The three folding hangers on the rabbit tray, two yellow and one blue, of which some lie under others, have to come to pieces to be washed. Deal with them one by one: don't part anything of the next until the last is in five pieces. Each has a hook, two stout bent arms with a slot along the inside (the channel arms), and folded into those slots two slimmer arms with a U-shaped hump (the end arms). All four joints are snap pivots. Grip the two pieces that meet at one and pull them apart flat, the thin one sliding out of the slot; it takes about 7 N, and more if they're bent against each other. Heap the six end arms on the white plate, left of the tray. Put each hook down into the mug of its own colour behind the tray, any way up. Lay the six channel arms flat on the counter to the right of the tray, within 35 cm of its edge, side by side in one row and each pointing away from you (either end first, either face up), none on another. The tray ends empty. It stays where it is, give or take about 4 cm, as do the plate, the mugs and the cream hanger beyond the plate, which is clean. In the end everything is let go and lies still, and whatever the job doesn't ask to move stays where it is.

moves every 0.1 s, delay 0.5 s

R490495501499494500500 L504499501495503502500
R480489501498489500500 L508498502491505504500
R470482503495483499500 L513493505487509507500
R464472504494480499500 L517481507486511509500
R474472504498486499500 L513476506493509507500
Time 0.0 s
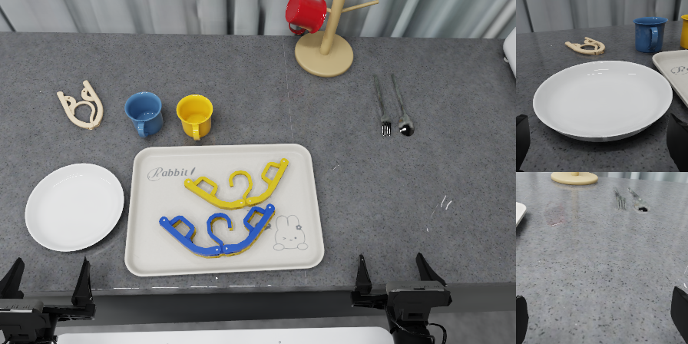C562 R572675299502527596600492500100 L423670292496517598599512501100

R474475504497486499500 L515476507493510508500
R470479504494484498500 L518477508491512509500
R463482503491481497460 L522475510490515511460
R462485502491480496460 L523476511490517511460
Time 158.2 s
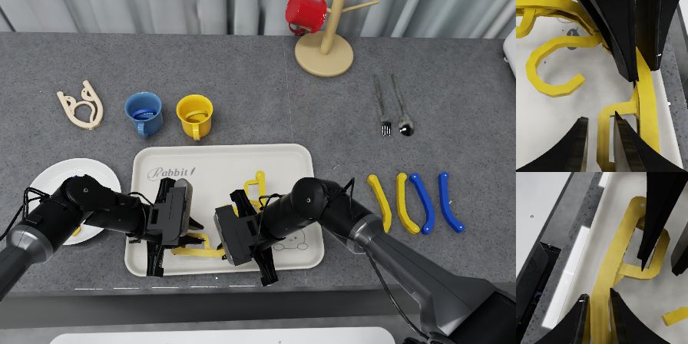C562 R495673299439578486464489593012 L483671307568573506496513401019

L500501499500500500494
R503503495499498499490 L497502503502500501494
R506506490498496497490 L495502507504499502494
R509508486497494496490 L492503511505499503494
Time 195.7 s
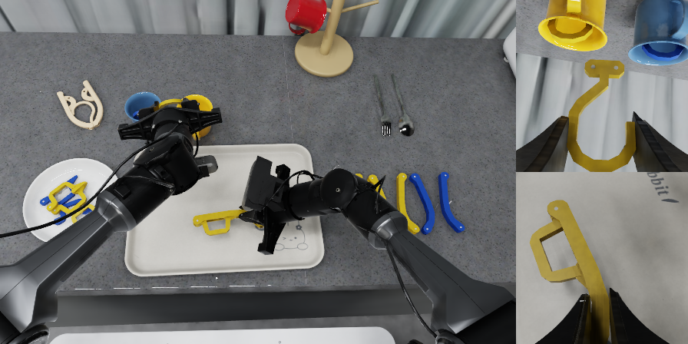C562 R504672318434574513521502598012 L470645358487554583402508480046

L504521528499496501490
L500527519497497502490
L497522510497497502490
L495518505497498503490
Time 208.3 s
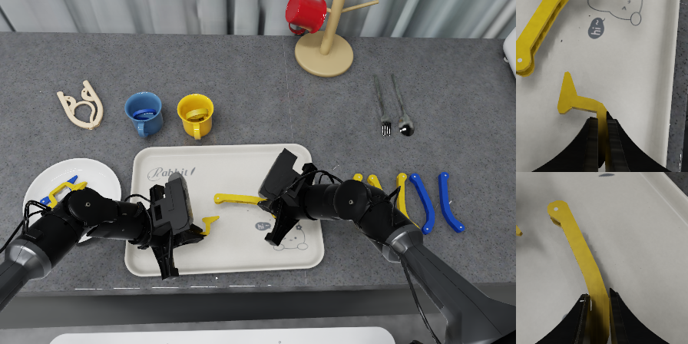C562 R514673324443575533549499587012 L482672307565574516527497404007

R529492508506526501490 L459499506503485499493
R528491509507525501490 L458500506504485499493
R526490509507524501490 L459500506504485499493
R526491508507523500490 L459500507504485499493
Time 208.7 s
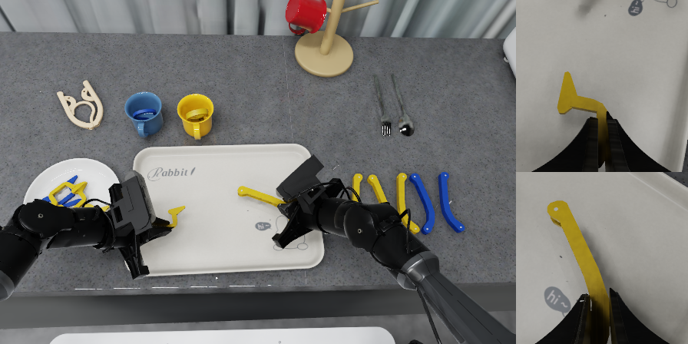C562 R524673322456578545573502568012 L467670309562572530540504409007

R525492507507522500490 L459500507503485499493
R525492507507522500490 L459500507503485499493
R525492507506522499490 L460502507502486499493
R525492507506521499490 L460504507501486499493
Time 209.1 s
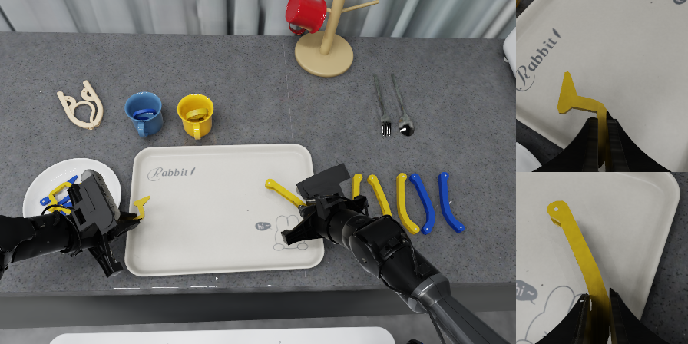C562 R535674322472579555591502542012 L453668312555570545555511417007

R525497506506520498490 L472515506496490496493
R525501507506519497490 L483526505491494493493
R518509507506513496490 L494529503488497492493
R511512509506506495490 L499526501489499492493
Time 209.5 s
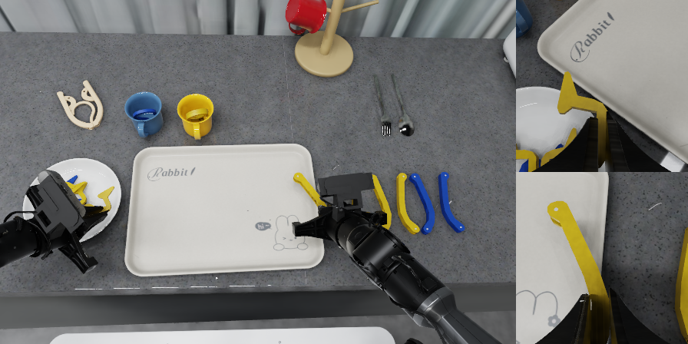C562 R544673321490578561599503513012 L439665314545567558567517428007

R506514510506500494490 L502521500491499493493
R502509510505497494490 L502516500493499494493
R498507511505495495490 L503514499494500495493
R497506510504494495490 L502514499494499495493
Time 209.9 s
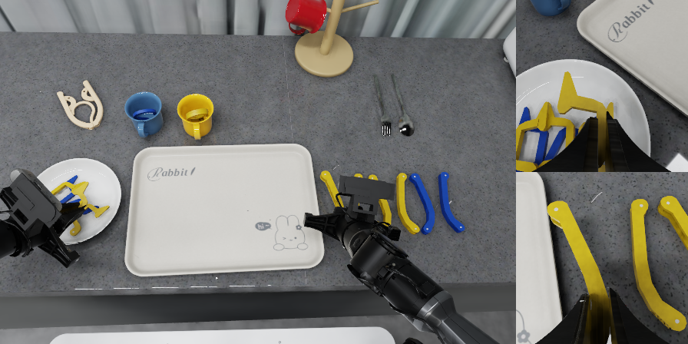C562 R552674320506578562599505485012 L430668316540568562574516434007

R497507510504493494490 L502514499494499495493
R497505509504493494490 L503512499495499495493
R498504509504493494490 L503512499495500496493
R498505509503494495490 L503513499494500496493
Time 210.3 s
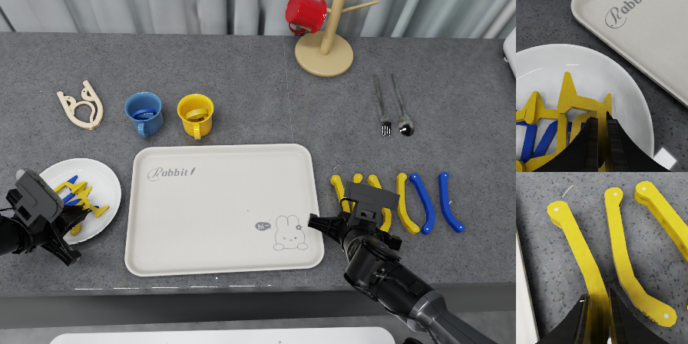C562 R555679320512577563597505476012 L429673317542570557574509434007

R498506509503494495490 L503514499494500495493
R497504508503493495490 L503511499495500496493
R498501508503493494490 L503508499496500497493
R498500508503494494490 L503506499497500497493
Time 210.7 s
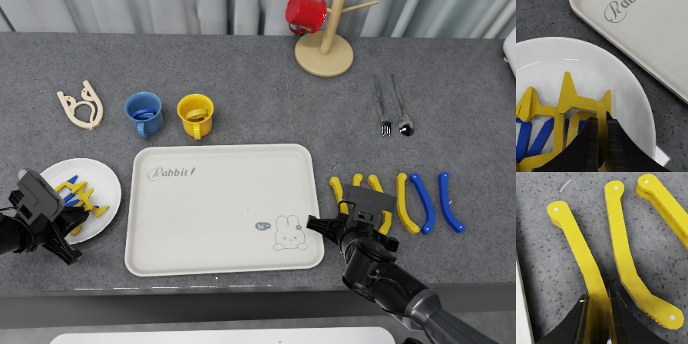C562 R555682320512577563597505476012 L429675317544571555575506434007

R499500507502494494490 L502506499497500497493
R499500507502494494490 L502506499497500497493
R499500507502493494490 L502506499497499497493
R499500506502494494490 L502504499498499498493
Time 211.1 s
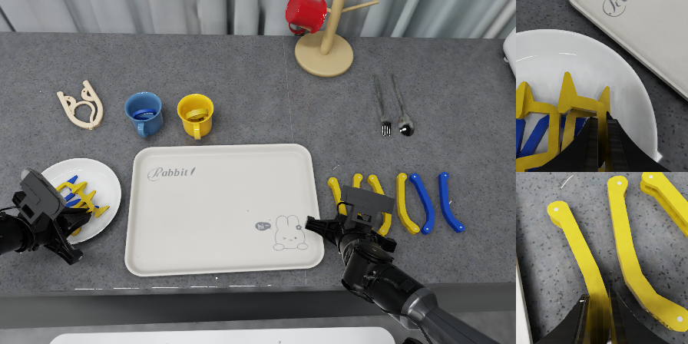C562 R555683320511576564597506476012 L429677317545572553574502433007

R499500505502495496490 L502503498
R500499503501497497490 L502502498
L502502498
L501502498
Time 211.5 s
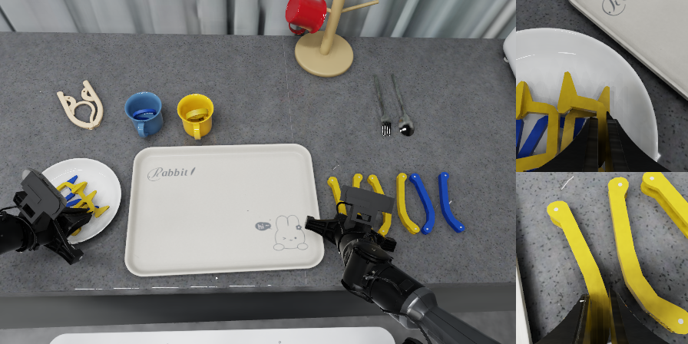C562 R555683321511576564597505477012 L429677317545572552574501433007

hold
hold
hold
hold
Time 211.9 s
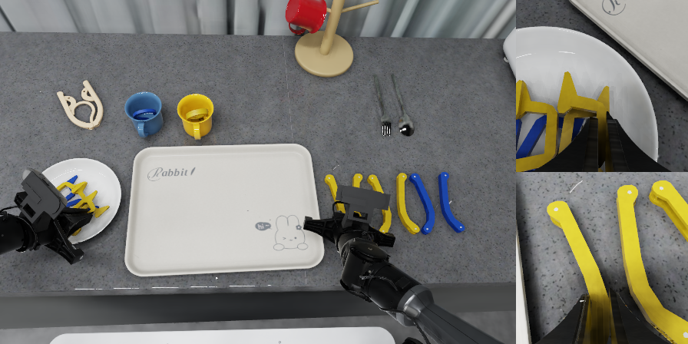C562 R554684322511575566598502482012 L430678317546572552575500433007

R500499500501500500514 L500500500500500500514
R500499500501500500513 L500500500500500500514
R500500500500500500510 L500500501500500500510
hold
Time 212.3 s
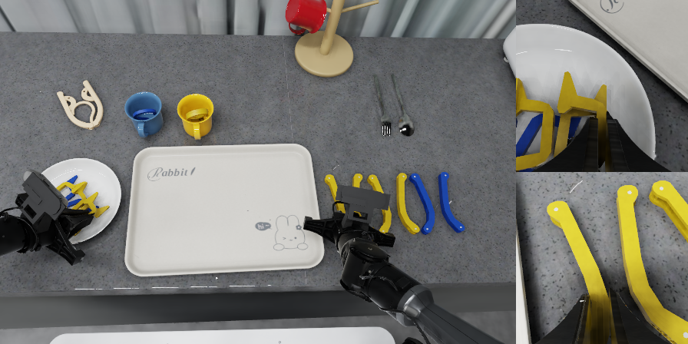C562 R554684322511575566598502482012 L430678317546572551575499434007

hold
hold
hold
hold
R499489495504499504500 L496488497505498502500
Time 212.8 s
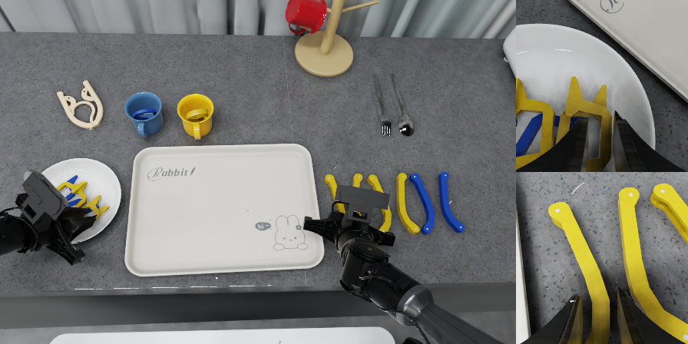C562 R554683322511574566598501483023 L430678317546572551575499434019

R498478491509498507500 L492477494510496505500
R496466487513496510500 L489466490515494508500
R496461486516495512500 L487462488517492509500
R497464487515495511500 L488466488516492509500
R498469488512496510500 L489471490514493508500
R498475491510497508500 L490478492511494506500
R498479493508497507500 L491481494509495506500
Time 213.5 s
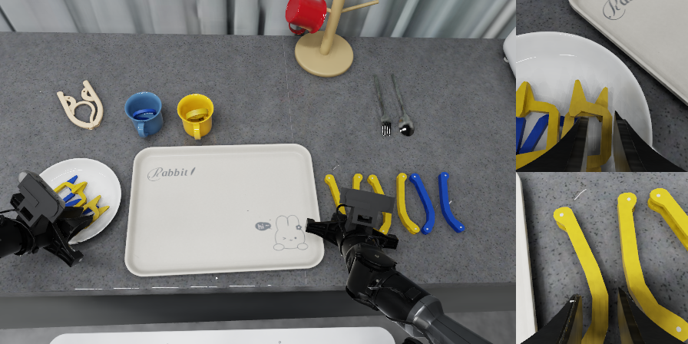C562 R554679320507571570599506484023 L429674316543570557576506435019

R498488496505498504500 L493488497506496504500
R498493498503498502500 L495494500503497502500
R498497500 L495499501
R498498501 L495500502
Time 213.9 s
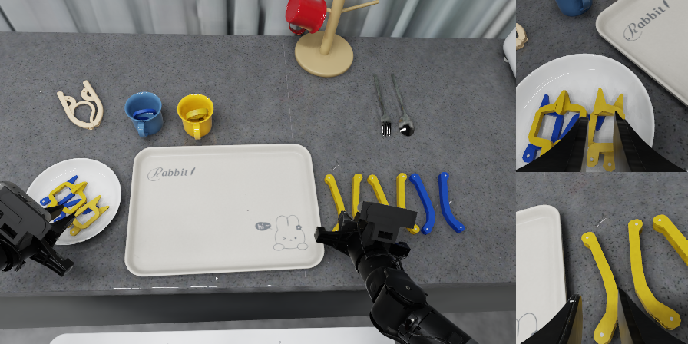C562 R553668316494559580597521491023 L426663312531563572579524444019

R497499501 L495500502
R496498501 L495499502
R497498501 L495500502
R498498502 L496500502
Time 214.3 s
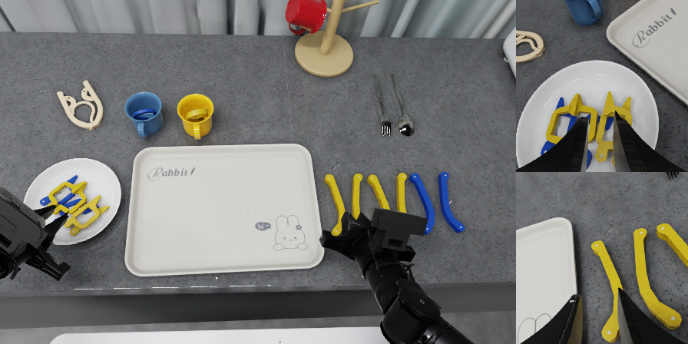C562 R553664314491555583596526494023 L425659311527559576580530448019

R498498502 L497500502
R498499501 L498500501
hold
hold
hold
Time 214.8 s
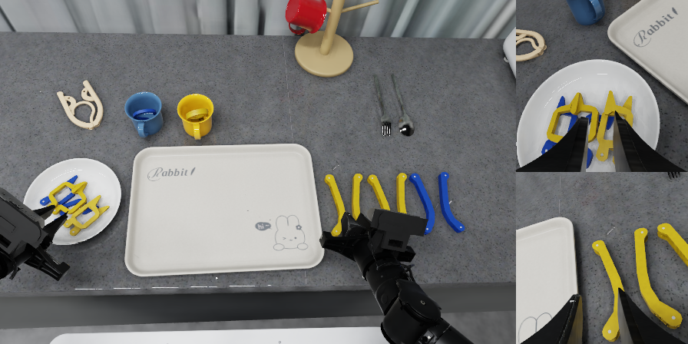C562 R553664314490555583596526494023 L425659311527559576580530448019

hold
hold
hold
hold
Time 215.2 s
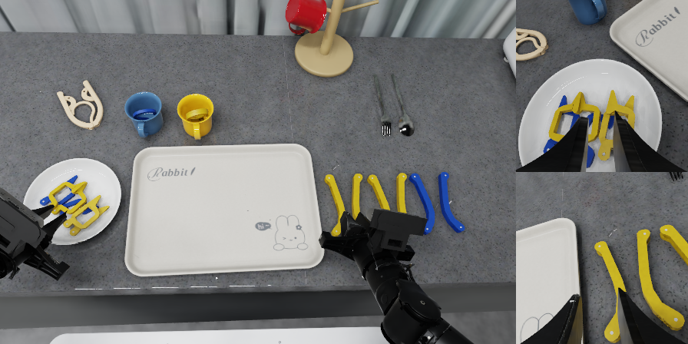C562 R553664314489554584596526495023 L424659311526559576580531449019

hold
hold
hold
hold
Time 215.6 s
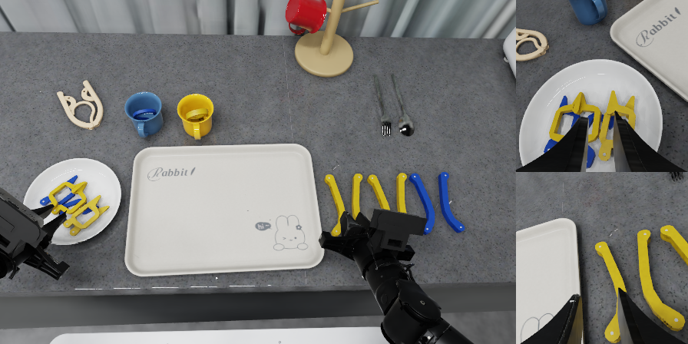C562 R553664314489554584596526495023 L424659311526559576580531449019

hold
hold
hold
hold
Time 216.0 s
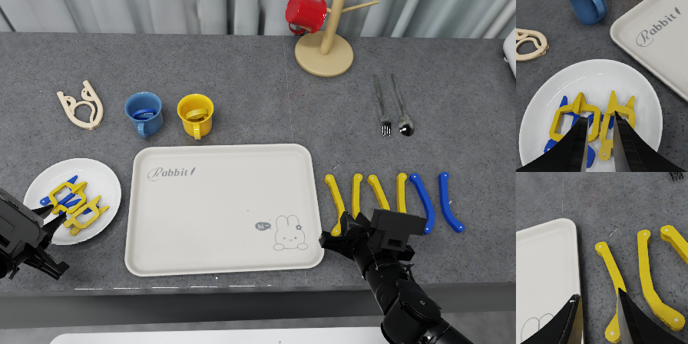C562 R553664314489554584596527495023 L424659311526559576580531449019

done
